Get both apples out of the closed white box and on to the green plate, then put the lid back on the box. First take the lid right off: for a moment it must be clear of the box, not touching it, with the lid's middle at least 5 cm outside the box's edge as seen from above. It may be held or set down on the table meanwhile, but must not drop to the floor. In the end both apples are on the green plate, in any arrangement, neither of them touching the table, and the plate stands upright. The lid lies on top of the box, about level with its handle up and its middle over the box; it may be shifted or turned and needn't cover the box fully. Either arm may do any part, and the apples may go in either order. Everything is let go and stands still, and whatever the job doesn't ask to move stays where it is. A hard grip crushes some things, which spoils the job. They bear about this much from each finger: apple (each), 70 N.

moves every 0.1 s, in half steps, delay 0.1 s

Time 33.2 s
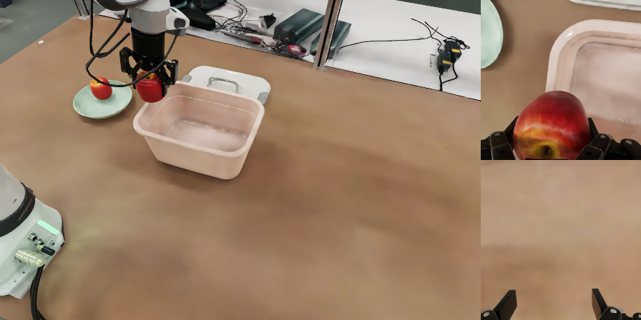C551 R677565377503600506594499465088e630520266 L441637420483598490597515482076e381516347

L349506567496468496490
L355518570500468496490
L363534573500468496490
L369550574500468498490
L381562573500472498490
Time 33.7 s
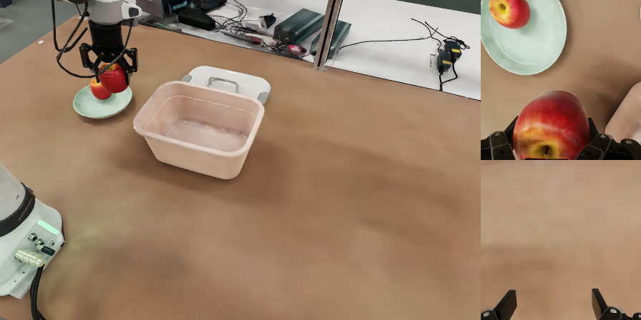C551 R677565377503600506594499465088e630520266 L411643435487598484599514507076e377517350

L389568572500476500490
L412566564500484500490
L431560561500492500490
L456540553
L473526545
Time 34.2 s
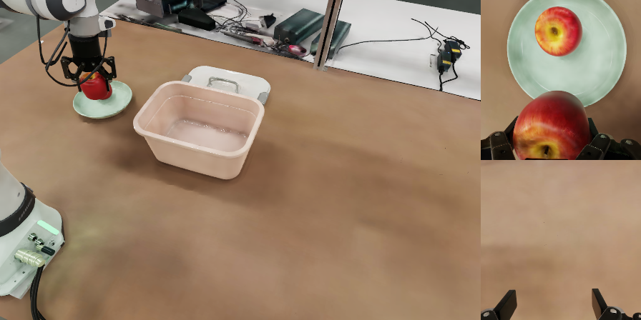C551 R677565377503600506594499465088e630520266 L390659445489598482596515524076e379520363

L488504533
L499490526
L504480521503504494490
L504476517503504494490
L504476515503504494490
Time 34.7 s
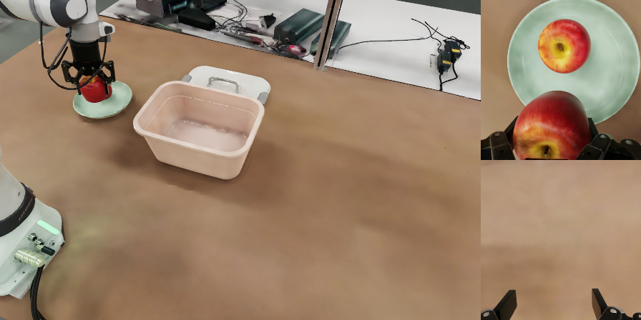C551 R677565377503600506594499465088e630520266 L388663448488598481596516523076e381522368

L503478512501504494490
L503480510
L504482502
L507488495
L507490491
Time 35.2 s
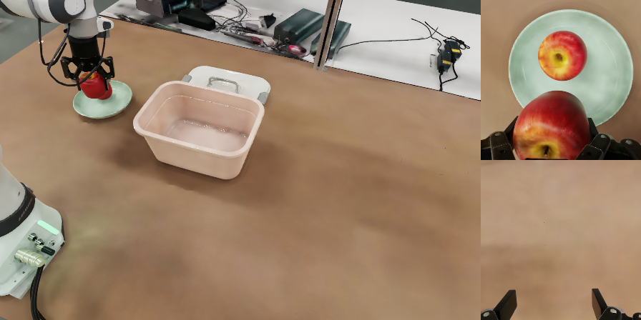C551 R677565377503600506594499465088e630520266 L388661451490598483597514522076e380521368

L505494489
L503498490
L501500494
L498502496
hold
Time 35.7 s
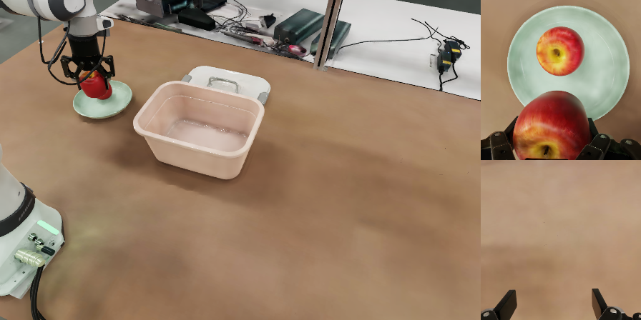C551 R677565377503600506594499465088e630520266 L389660450490598482597513522076e380521367

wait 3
L504522500
L508544501
L510570503
L509592507502502500490
L505594511
L503586512
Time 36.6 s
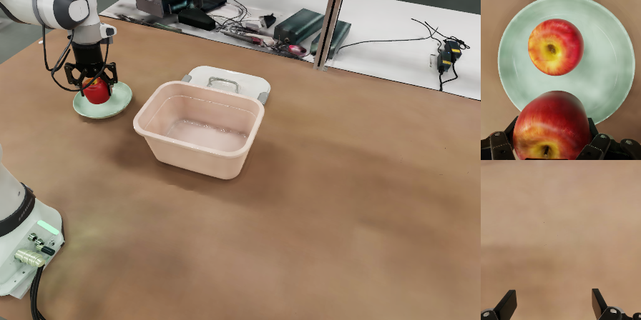C551 R677565377503600506594499465088e630520266 L390668448490598481597514521076e382523371

L501568512
L500550514
L500536516
L502526516
L502518516
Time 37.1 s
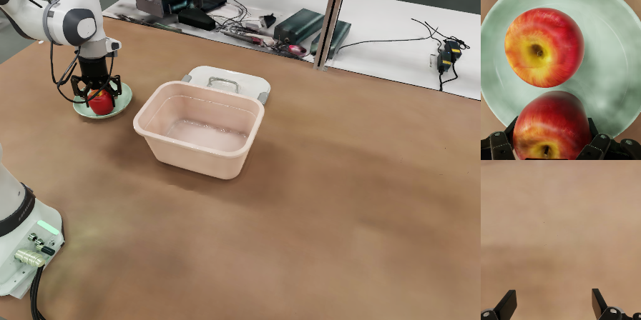C551 R677565377503600506594499465088e630520266 L390676448490597480597514521076e384526377

L502516516
L502514516
L502514516
L502514516504502500514
L501514512504500500512
L501512510502500500512
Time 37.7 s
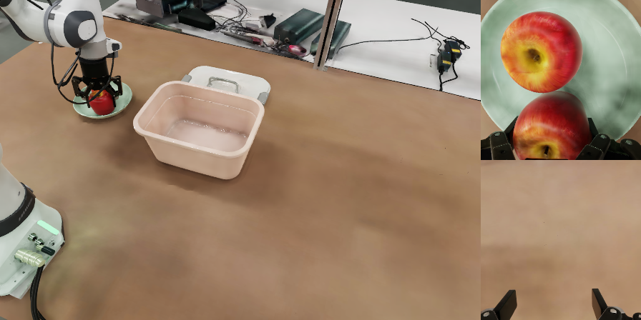C551 R677565377503600506594499465088e630520266 L390677449490598482597514521078e385527378

L499506506502500500507
L501478506
L503454506
L509412509500502500500
L515378508498506500500
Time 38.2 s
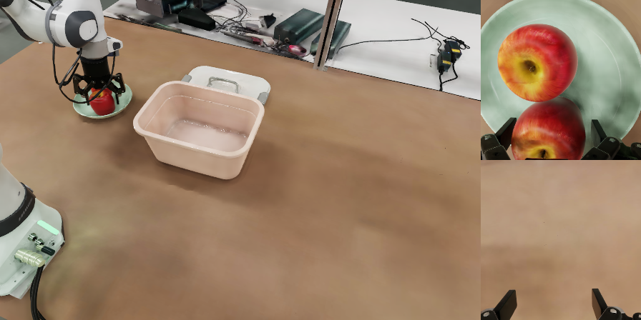C551 R677565377503600506594499465088e630520266 L390677451491598484597513521088e385527378

L535376508496518498460
L551388508496530496460
L579428509497550494460
L599462511495564493466
L617486515495576491476
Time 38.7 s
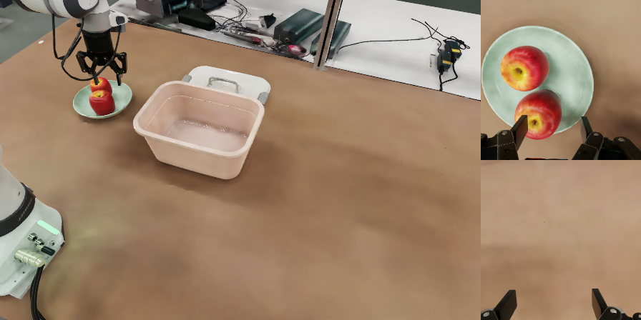C551 R677565377503600506594499465088e630520266 L400659457493599486600508504062e383523371

L626498520495582491485
L630504529495584491494
L631506533495586491500
L631506537495586491500
L630506539495586491500
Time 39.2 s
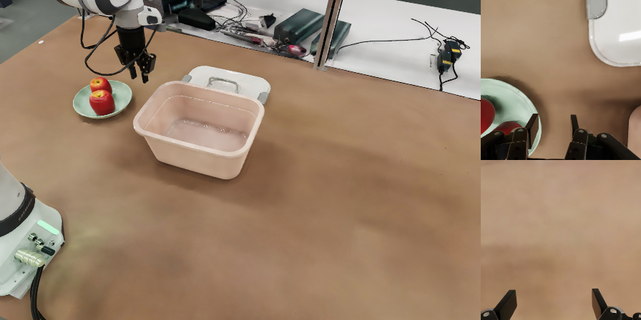C551 R677565377503600506594499465088e630520266 L426658462494599491588501452042e389526375

L628506541497586494500
L628506541497586494500
L628506541498588496500
L626506543500588498500
L624508544502588500500
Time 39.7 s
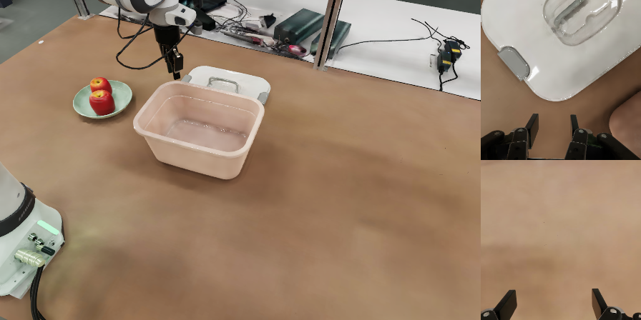C551 R677565377503600506594499465088e630520266 L453658469499600495548495413042e397533383

L624508546504588502500
L624508546504588504500
L624508546504586504500
L608508544504576504500
L594510541503566506500
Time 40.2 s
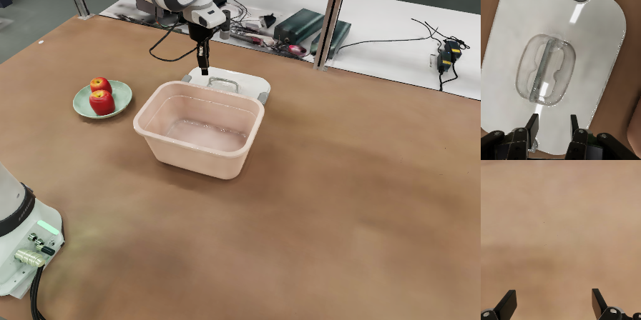C551 R677565377503600506594499465088e630520266 L479658476502600498494498400042e405543391

L566510536503550506500
L545508527503538508500
L522506519503522508500
L505502513501512510500
L495500506501506510500
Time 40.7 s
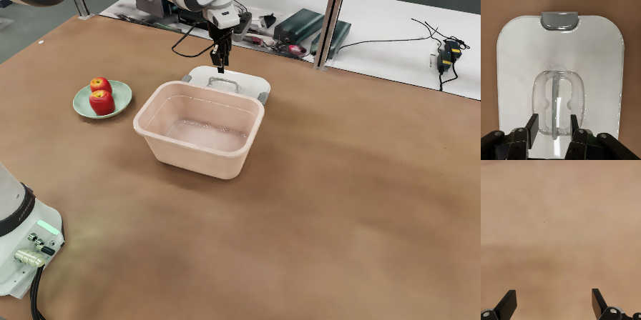C551 R677565377503600506594499465088e630520266 L492660481504600500467501406042e411553396

L490498503501504510500
L490498499501504510500
L488500499501502510500
L492500497501502508500
L496500500501500506500
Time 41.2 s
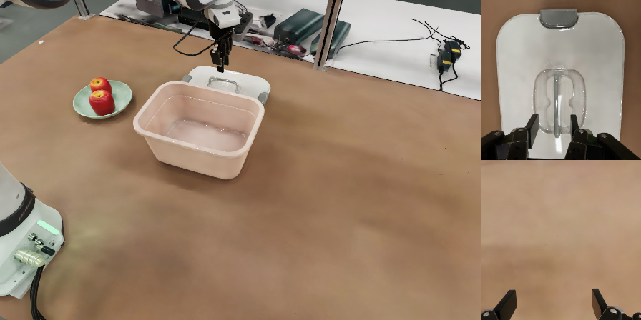C551 R677565377503600506594499465088e630520266 L492659481501600500465500406042e411554397

hold
hold
hold
hold
hold
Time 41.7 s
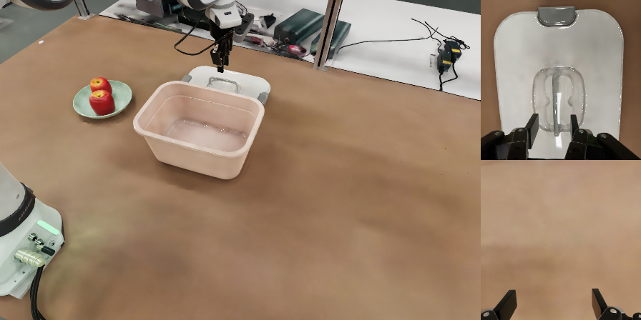C551 R677565377503600506594499465088e630520266 L491660481499600500465500406042e412555397

hold
hold
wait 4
L502520500
L504540502
L506564503500498500500
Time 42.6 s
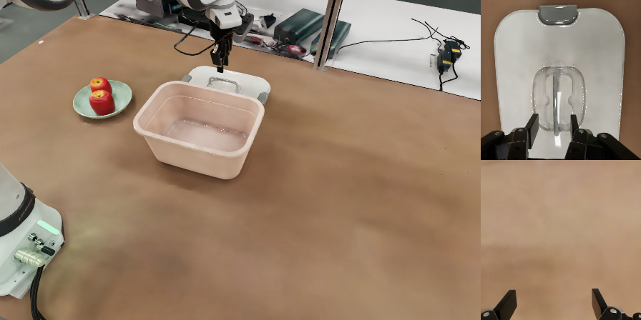C551 R677565377503600506594499465088e630520266 L491660481499600500465500406042e412555397

L507582505
L511578509
L513566512
L513546512
L513532512505498494500
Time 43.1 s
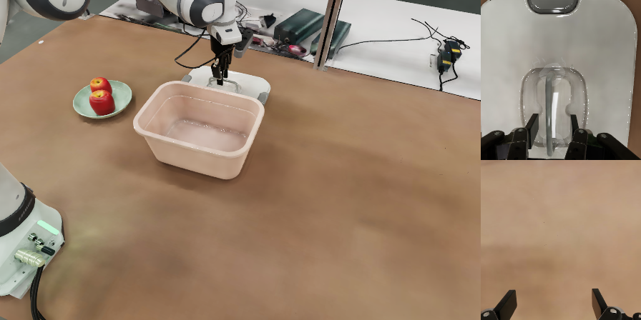C551 R677565377503600506594499465088e630520266 L490673480497600499466498406042e414560399

L511520511505500494500
L509514511
L509508509
L509506509
L509504509
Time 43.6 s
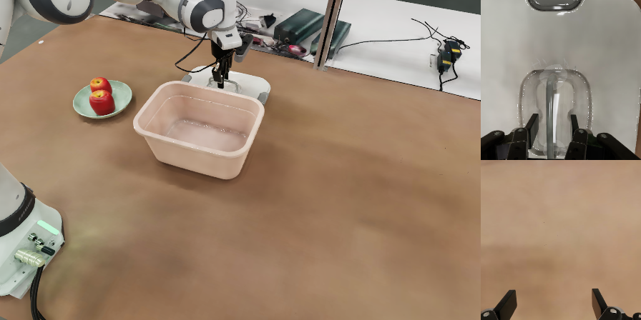C551 R677565377503600506594499465088e630520266 L491676480498600499467498406042e415562400

L509504507
L507504507502500496460
L506506505502500498460
L504506502500500498461
L502504502500500498471
L502500502500500500480
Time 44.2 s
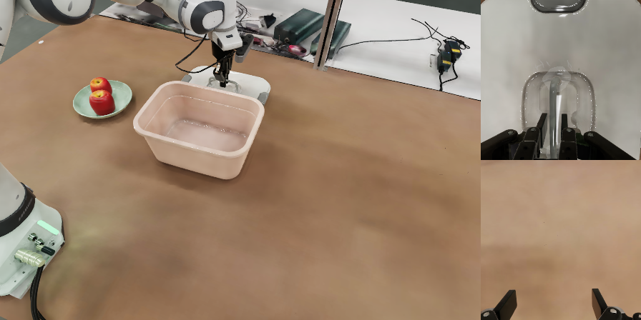C551 R677565377503600506594499465088e630520266 L492677481499600500466500406015e415563400

L500498502500500500489
L500498500500500500492
L500498500500500500492
L500476500500500500492
L500454500
L498410500
L496370496
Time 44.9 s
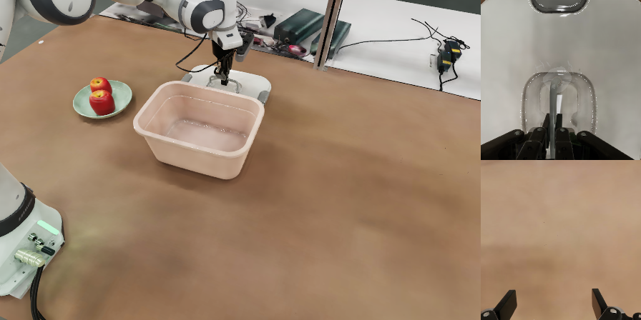C551 R677565377503600506594499465088e630520266 L493675483500600501467501406008e415562399

L493336487
L492318481
L491316475494500501492
L489320473492500501491
L488342462492502499492
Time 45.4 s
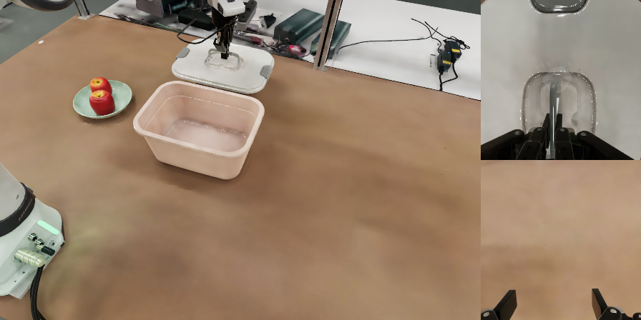C551 R677565377503600506594499465088e630520266 L493645485499600504468503405008e412553395

L489362456492502499492
L486400426490504499492
L481428401490504499492
L472458358490504499492
L458478322492504501491
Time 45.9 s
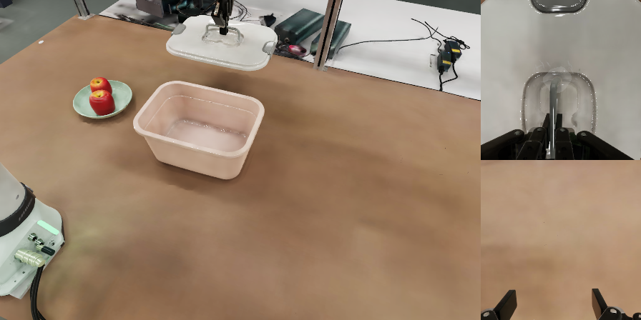C551 R677565377503600506594499465088e630520266 L493626477499600503467503406008e408542387

L449486297494502501492
L438490286
L430490283
L424492284
L425494292
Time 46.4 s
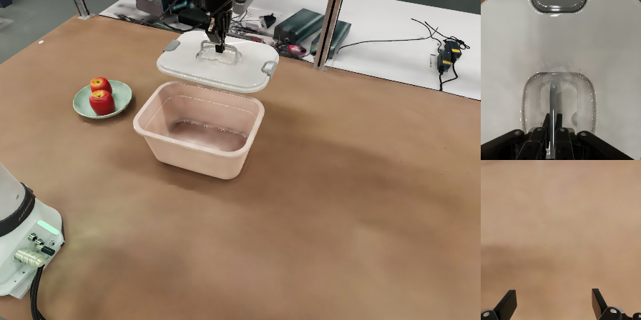C551 R677565377503600506594499465088e630520266 L490624445499600500465499406008e400527370

L426496300502498498492
L433504327
L438512354
L448526395
L458540429
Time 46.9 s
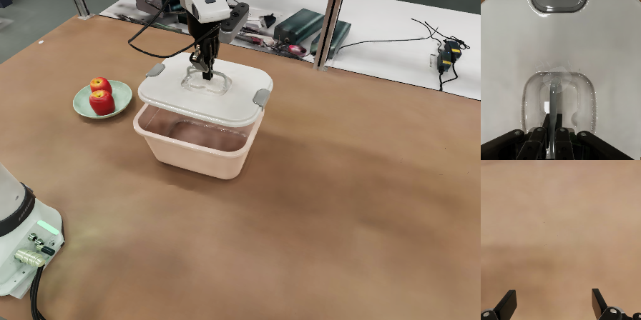C551 R677565377503600506594499465088e630520266 L484625418498600500464499407008e391519352

L467540456
L475536471
L480526478
L486516480
L488508483
